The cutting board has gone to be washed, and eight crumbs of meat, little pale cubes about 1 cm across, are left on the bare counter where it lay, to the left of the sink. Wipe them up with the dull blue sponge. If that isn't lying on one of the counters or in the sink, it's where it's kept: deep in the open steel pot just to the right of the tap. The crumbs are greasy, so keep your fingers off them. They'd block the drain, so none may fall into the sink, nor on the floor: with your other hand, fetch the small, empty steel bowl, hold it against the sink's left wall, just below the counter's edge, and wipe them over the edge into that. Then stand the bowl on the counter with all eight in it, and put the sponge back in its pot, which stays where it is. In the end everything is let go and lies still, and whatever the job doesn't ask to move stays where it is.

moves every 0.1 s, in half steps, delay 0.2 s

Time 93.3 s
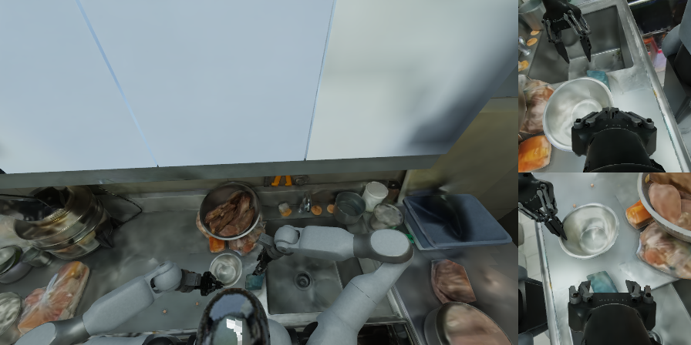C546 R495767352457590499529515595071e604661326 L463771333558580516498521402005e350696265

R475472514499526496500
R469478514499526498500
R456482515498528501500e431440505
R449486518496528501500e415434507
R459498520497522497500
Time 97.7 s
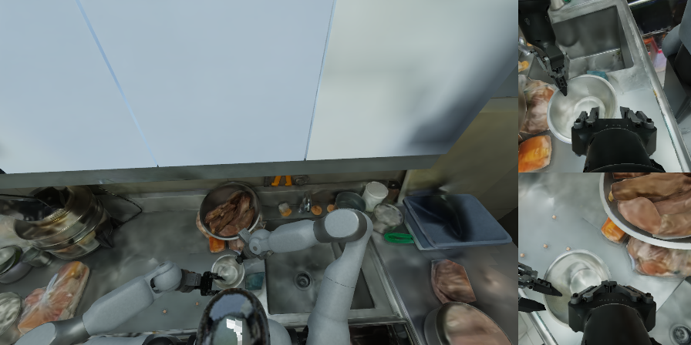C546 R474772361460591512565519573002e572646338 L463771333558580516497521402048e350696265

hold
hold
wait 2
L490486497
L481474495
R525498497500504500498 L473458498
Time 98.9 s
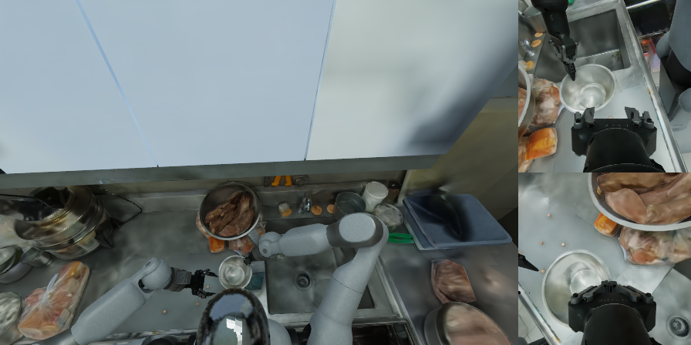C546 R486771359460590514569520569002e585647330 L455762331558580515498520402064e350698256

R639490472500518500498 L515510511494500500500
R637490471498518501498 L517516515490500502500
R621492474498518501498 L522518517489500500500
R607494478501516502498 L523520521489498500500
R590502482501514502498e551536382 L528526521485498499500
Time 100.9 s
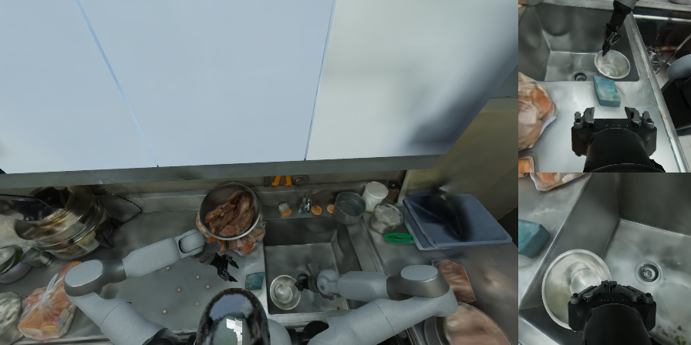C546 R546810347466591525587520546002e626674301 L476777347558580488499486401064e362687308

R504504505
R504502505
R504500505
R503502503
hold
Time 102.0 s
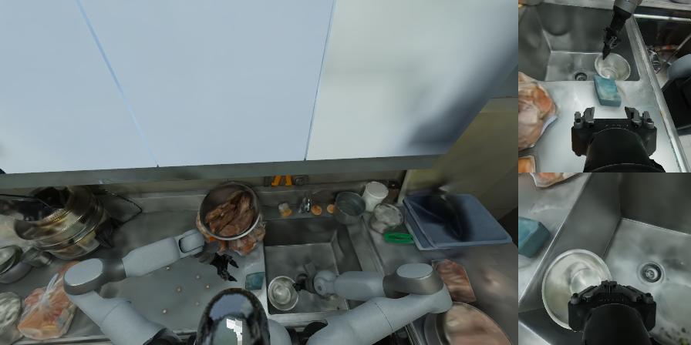C546 R544812346466591525587520546002e625677303 L477778347558580489500486401067e363686309

L570566488500490500500e545510562
L562566482e550504562
L545562484
L533552491
L527544492
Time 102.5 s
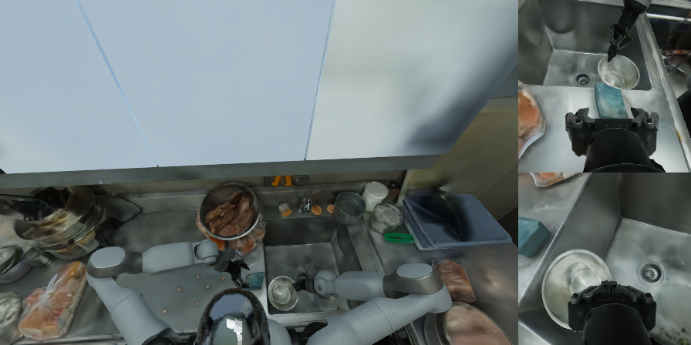C546 R544812346466591525587520546002e625677303 L492791346559580493506487401088e372688322

L514524497e527488524
L505508496e517478515
L497502503
hold
hold
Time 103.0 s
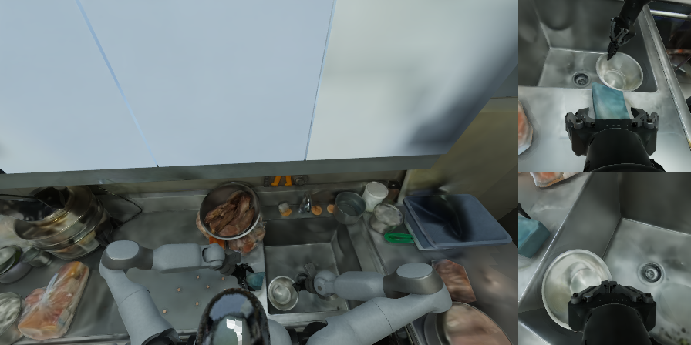C546 R544812346466591525587520546002e625677303 L496798345559580492506486401088e378689328

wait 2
L499500498500500500460
L499500498500500500460
L500500500500500500460
L500500500500500500466
L500500500500500500478
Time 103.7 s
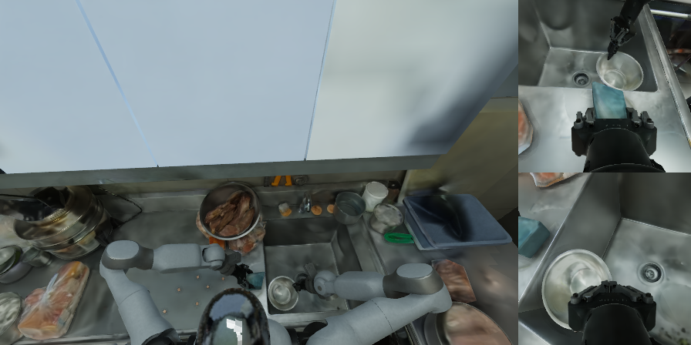C546 R544812346466591525587520546002e625677303 L496798345559581492506486401053e378689328

L500500500500500500486
L500500500500500500486
L500500500500500500486
R501500502 L496476500
R501500502498500501498 L493454498
R499500503 L452456497500496500490
R499500503496500501498 L411472492500494500490e438464423
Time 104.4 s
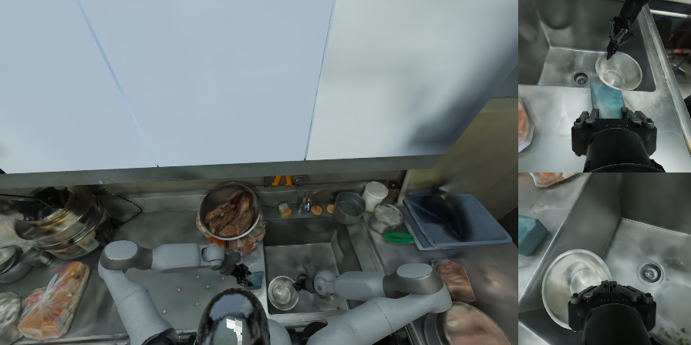C546 R544812347466591525587520546002e625677303 L495796345558581492506486401040e376688325

R498500501 L377494488500492500490e425472400
R499502503497500499498 L374498485500494500490
R496502501496498500498 L370502486498492501490
R499502503 L373498489499492498490
R500502504496500500498 L372500490499492498490
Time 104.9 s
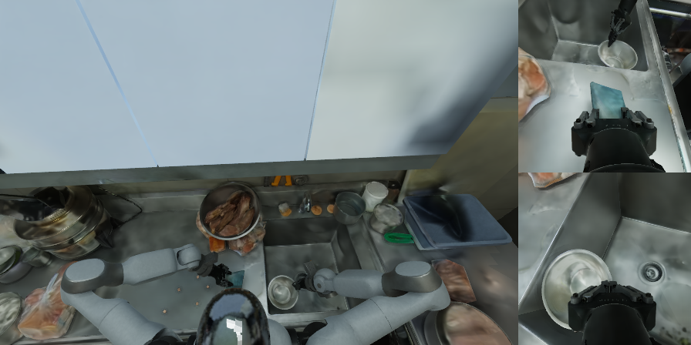C546 R544812347466591523586521546002e625677305 L469791343559581495511486402040e361683304

R497502503494500500498 L369500493500490500490
R496500506 L367500496502490499490
R500502504496500500498 L369500495502490499490
R498502501 L367502496500490500490
R497500503496500500498 L368500498500490500490
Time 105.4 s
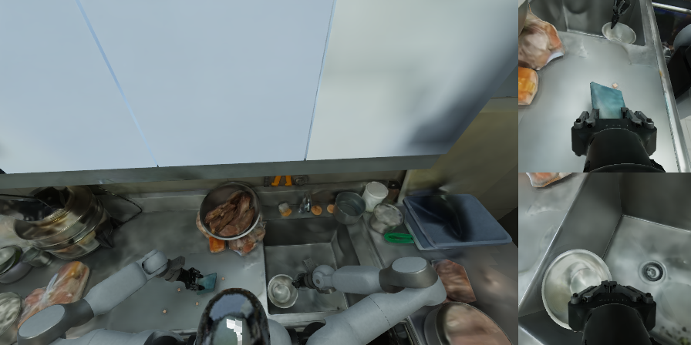C546 R544813349466592519586522545002e623676308 L435792339559580498517486403040e350692271

R498500501 L365498501502488499490
R500500504 L365498501502488499490
L371500501501490502490
R498502501496500501498 L380500500501490502490
L409500499500492500490e500492489
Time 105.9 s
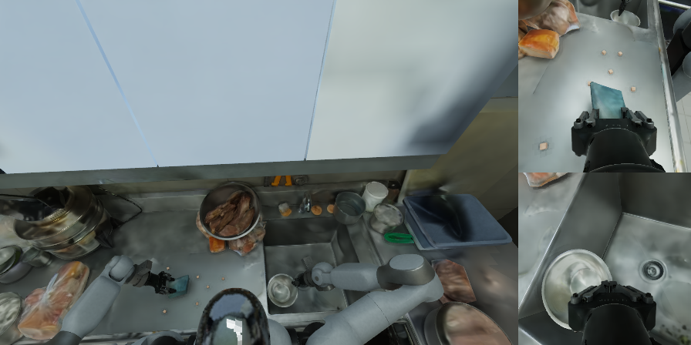C546 R543813350467593518587523545002e622676310 L402792336560580502524485404040e351705250

R499500503 L435502498e499484498
L468500500
L488498502
hold
hold
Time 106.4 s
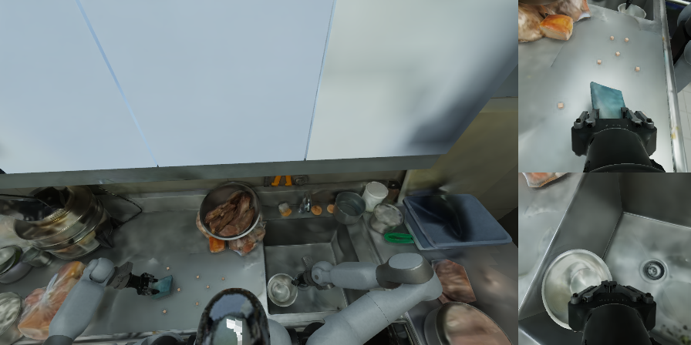C546 R543813350466593517586523545002e621675311 L385793335559580505528485405040e352704247

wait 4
R496500500
R489500500
R489500500
R487500499
R486500497
R490500495
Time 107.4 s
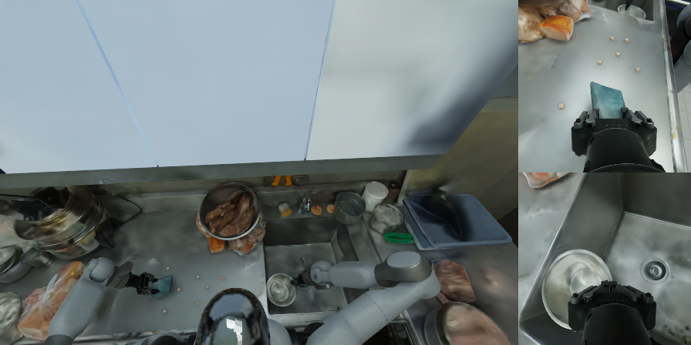C546 R542813350466593516586524544002e621676312 L385792336559580505528485405040e352704248

R490500495
R483498496
R500500500
R500500500500500500498
R502500499
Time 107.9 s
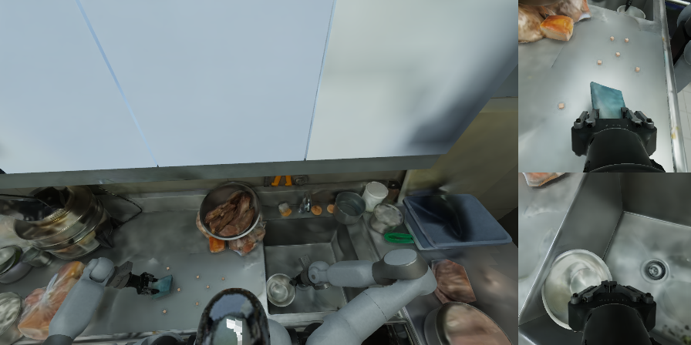C546 R541814350467593516587523544002e620676314 L385792336559580505528485405040e352704248

hold
hold
hold
L508522499
L517544500
L545538495
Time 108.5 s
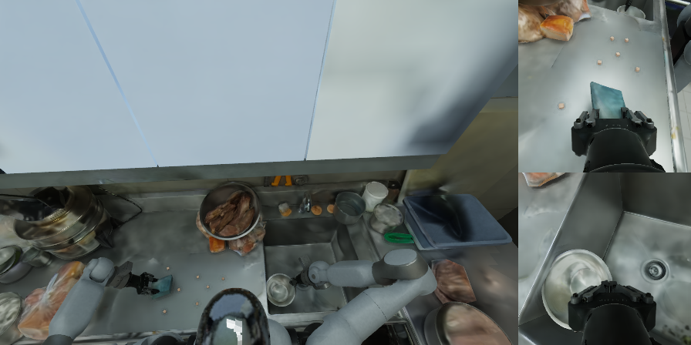C546 R541814350467593516587523544002e620676314 L386793336559580505528486405040e351704248

L568520497
L586506501
L585502497
L587500496500506500490
L587502496500506500490
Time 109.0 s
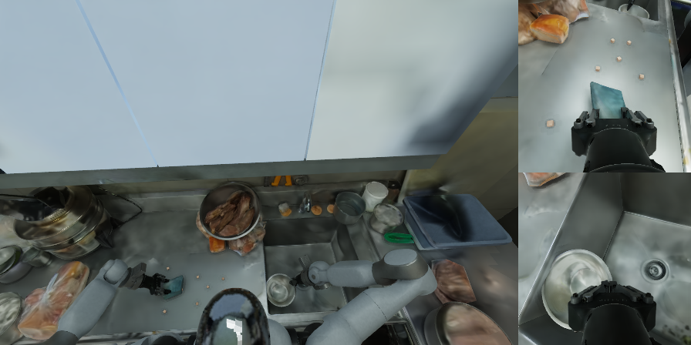C546 R541814350467593516587523544002e620676314 L399798337559581506529486405039e351702251

L587502496500506500490
L584502495499508498490
L583502493499508498490
L581502494498508501490
L584502491498508501490
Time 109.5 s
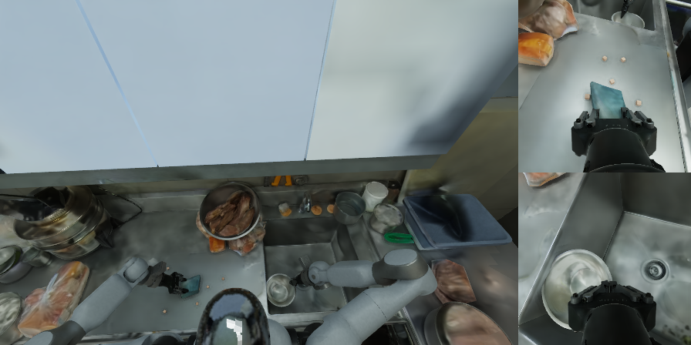C546 R541814350467593516587523544002e620676314 L420798338559580504525486404039e350698259

L583502492
L581502488
L583502487
L583502487
L581502488
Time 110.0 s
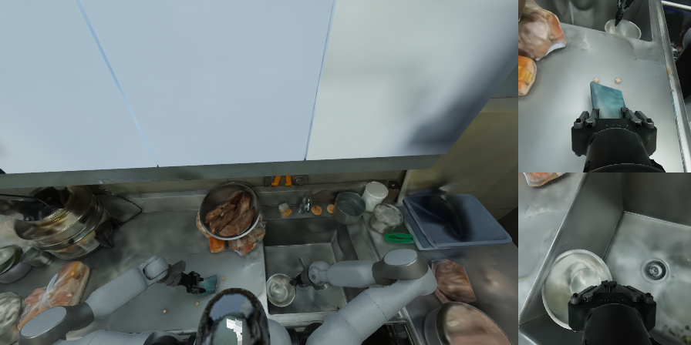C546 R541814350467593516587523544002e620676314 L438798338559581502522486403039e350692272

L579502489e515498561
L579502489500498500490e517502560
L582500490
L581502488498500501490
L580502490498498501490
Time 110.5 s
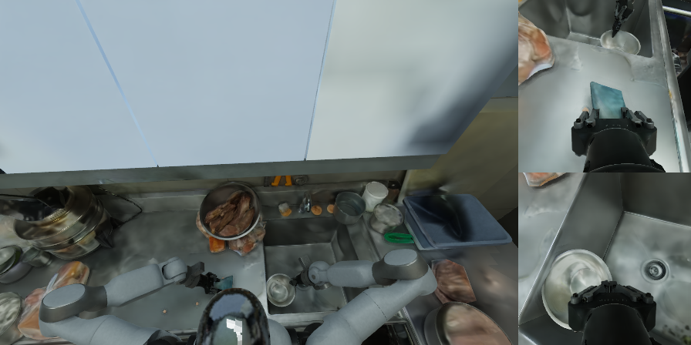C546 R541814350467593516587523544002e620676314 L461798338560580503523486404039e354689291

L579502493
L579502493500500500490
L579502493500498500490
L577502494
L577502494500498500490e564490582
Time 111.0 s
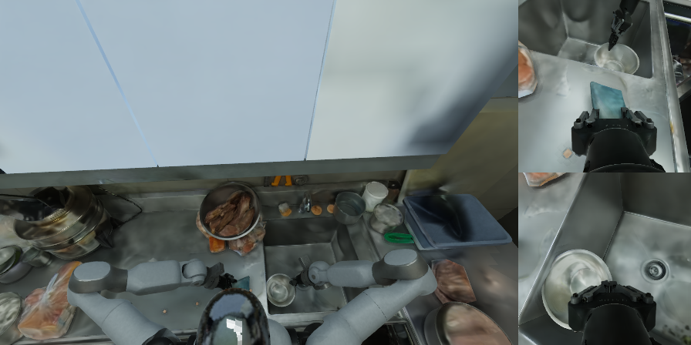C546 R541814350467593516587523544002e620676314 L480798337559580504525486404039e362689308

L577502498e573484583
L574502501
L573494506
L572490504
L519470510e525460516
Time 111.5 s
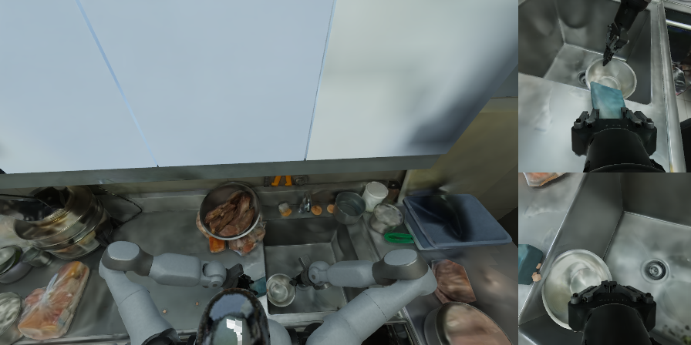C546 R541814350467593516587523544002e620676314 L503798336559580505527485405039e378689328

L465454514e480432476
L408470523503502501490
L377494520501506502490
R502498523 L361506524499504503490
R505496545 L365502529501504502490
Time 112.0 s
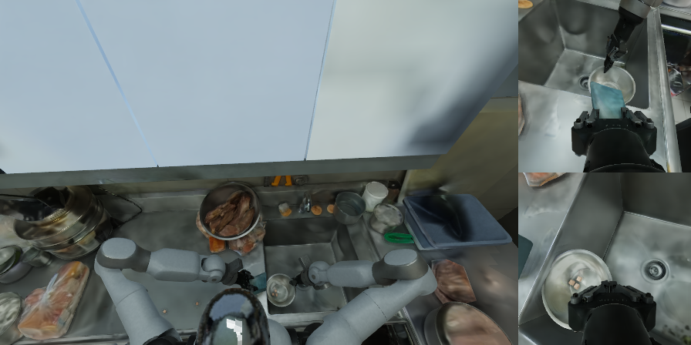C546 R541814350467593516587523544002e619676314 L497791339560580504525486404039e377681325

R499496558 L363502529501504502490
R492498552 L363502529500504500490
R492500529 L364504531500502500490
R498502511 L362504532501502502490
L363504534501502502490
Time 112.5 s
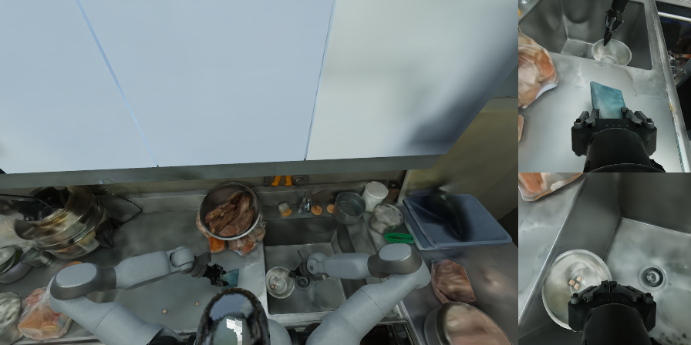C546 R540813359467593516587523544002e617675318 L463791345560580499518485403039e360679300

L363504534501502502490
L360504533501502502490e481524452
L359504534501504502490e486524465
L359502535501502502490
L359504535501502502490
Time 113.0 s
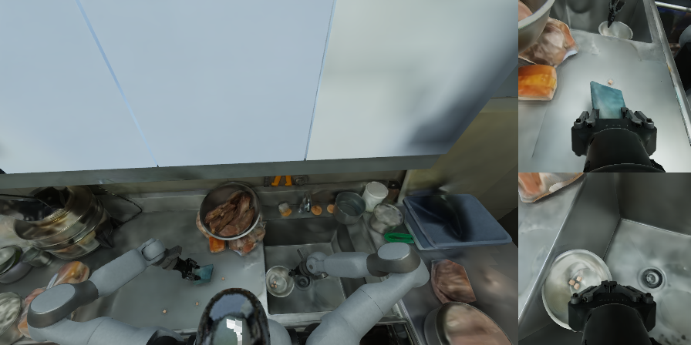C546 R540813360468593516587523544002e616675319 L429791351559580495513485402039e353682285

L356504532501502502490
L353506531501502502490
L357506530501502502490
L357506530501502502490
L375504527501502504490
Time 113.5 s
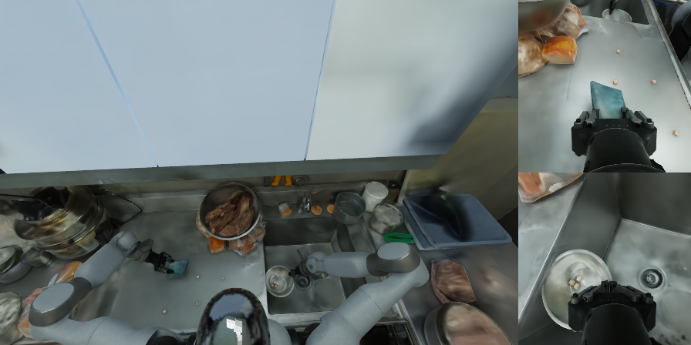C546 R540813360468593516587523544002e616675319 L395791357560580492507486401039e354684287

L389506524500500504490
L423502517
L440504512500500504490
L458502508
L466502507
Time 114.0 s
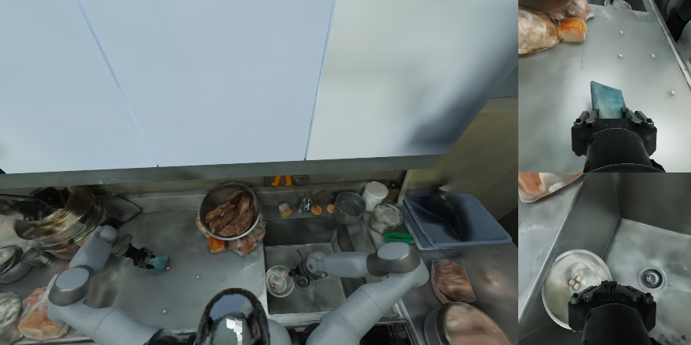C546 R540813360468593516587523544002e616675319 L370792362559580491504485401039e357686298

L477502502
L489502500
hold
hold
hold
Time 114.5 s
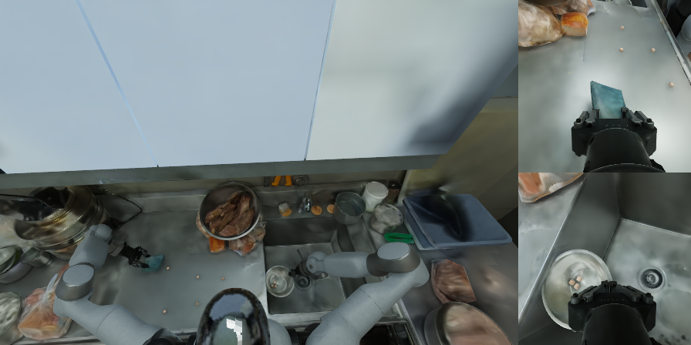C546 R540813360468593516587523544002e616675319 L365792363558581491504485401039e358688301

L510522498
L518544497
L546536486
L567518480
L585502480
L588500479499504498490
L588500477
